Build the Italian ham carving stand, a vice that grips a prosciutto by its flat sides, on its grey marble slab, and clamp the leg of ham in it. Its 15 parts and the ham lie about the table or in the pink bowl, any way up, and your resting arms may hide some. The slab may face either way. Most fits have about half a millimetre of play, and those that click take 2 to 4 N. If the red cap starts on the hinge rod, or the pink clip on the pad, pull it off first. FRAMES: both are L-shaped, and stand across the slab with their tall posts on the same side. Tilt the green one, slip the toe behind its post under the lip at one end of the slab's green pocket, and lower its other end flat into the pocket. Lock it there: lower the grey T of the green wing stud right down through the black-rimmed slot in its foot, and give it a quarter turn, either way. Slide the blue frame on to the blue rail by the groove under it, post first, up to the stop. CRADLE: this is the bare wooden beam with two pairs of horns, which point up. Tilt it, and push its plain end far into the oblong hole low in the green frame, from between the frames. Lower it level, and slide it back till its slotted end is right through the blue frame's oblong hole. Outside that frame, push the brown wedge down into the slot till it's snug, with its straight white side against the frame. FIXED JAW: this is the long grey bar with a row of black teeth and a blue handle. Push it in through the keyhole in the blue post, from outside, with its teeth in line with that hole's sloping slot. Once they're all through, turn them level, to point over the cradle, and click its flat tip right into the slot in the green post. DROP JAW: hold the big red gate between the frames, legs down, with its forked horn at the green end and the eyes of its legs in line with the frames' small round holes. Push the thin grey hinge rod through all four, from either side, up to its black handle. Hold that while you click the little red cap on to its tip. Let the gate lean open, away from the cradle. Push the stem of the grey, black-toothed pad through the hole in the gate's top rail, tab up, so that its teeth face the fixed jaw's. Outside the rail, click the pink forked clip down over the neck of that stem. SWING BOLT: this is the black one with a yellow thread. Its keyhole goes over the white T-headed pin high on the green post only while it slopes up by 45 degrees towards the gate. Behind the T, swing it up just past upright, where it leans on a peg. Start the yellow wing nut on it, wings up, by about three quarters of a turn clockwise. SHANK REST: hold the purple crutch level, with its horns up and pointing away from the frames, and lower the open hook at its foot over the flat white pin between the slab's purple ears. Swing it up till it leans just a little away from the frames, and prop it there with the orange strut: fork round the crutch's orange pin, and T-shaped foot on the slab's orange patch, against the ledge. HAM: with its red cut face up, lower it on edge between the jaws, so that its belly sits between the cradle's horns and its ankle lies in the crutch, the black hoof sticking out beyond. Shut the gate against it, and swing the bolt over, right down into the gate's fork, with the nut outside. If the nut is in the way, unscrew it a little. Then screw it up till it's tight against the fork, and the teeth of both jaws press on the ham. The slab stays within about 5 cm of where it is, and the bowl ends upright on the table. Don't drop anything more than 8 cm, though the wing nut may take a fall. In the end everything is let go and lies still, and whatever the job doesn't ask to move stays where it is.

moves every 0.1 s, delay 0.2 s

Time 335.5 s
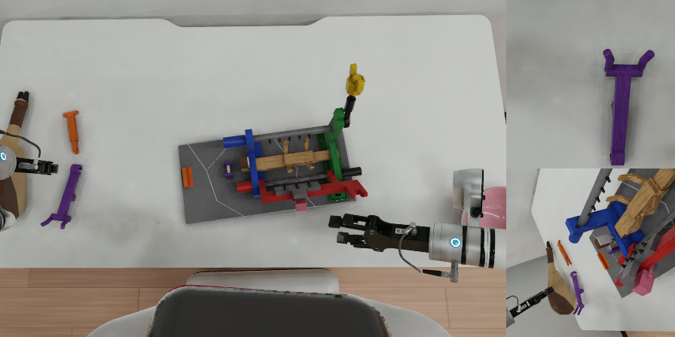C577 R535667262411544513536586463058e601618200 L395688293499599516401497511028e389568244

L503503490497500499500
L503503491497500499500
L504502493497501499500
L504502493
L502501496
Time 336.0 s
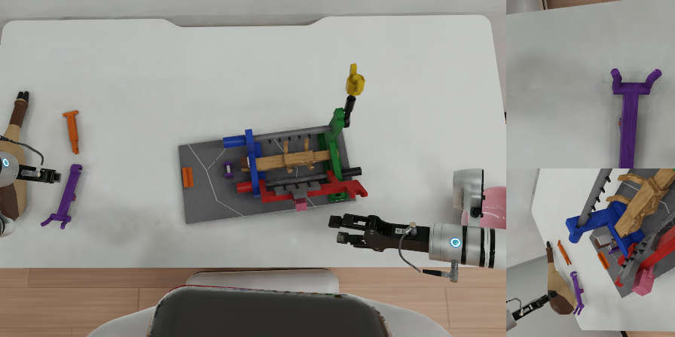C577 R535667262411544513536586463058e601618200 L397689289501599511401499513028e388570242

L501500498
hold
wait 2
L498511493
L498522487499500500500
L499529483
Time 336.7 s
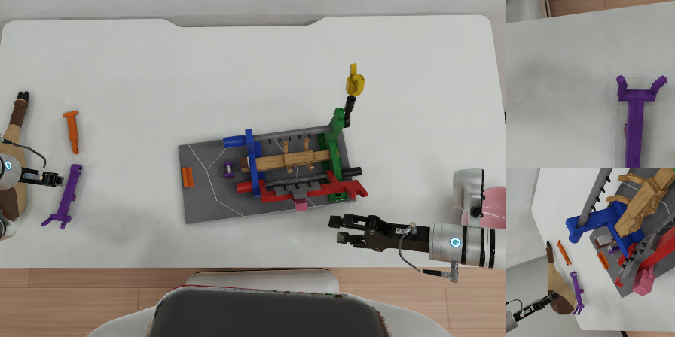C577 R535667262411544513536586463058e601618200 L398690288501599510401500513028e388570242

L499527487
L499518491
L500515494e500516494
L500515498e501517495
L501516495
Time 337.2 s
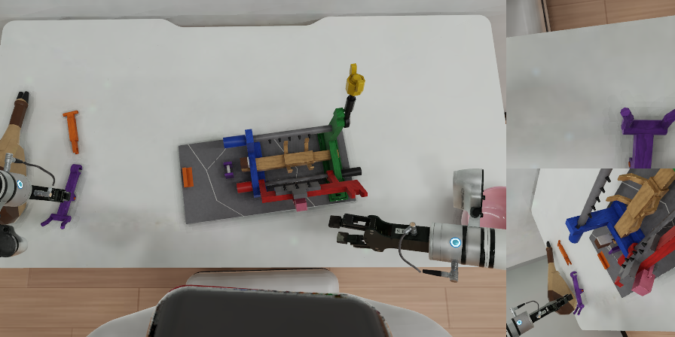C577 R535667262411544513536586463058e601618200 L397700282501600509401500513028e388577241

L501513496
L500509499
L500508499
L500508500
L501506500
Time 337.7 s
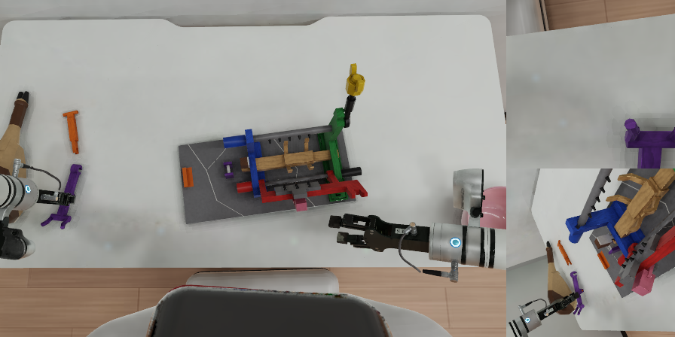C577 R535667262411544513536586463058e601618200 L397706281501600509401500513028e389583240

L500506500
L501507500
L501507500
L501504500
hold
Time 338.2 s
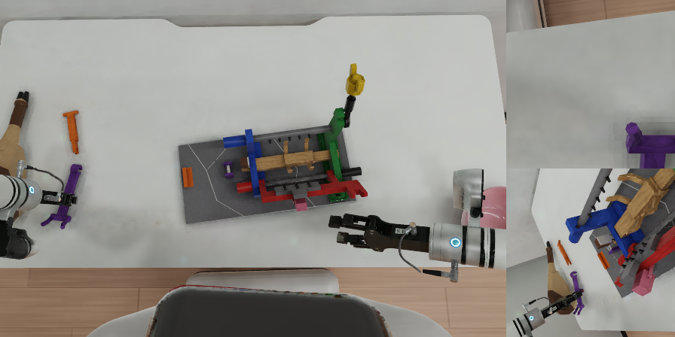C577 R535667262411544513536586463058e601618200 L397709281501600509401500513028e390585240

hold
hold
L501500500500499500473
L501500500500499500473
L500500500500501500484
